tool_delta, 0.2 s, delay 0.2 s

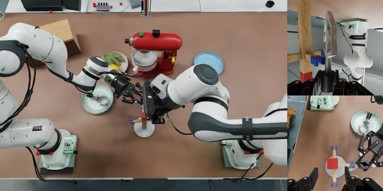R 18 719 195, -42 90 -5, -10 0 99, 56. L -12 838 289, 77 0 -64, 64 0 77, 31. Camera 1058, -1 93 36, 100 1 0

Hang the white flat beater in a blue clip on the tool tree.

R499500536500499500501 L502488510500506502469
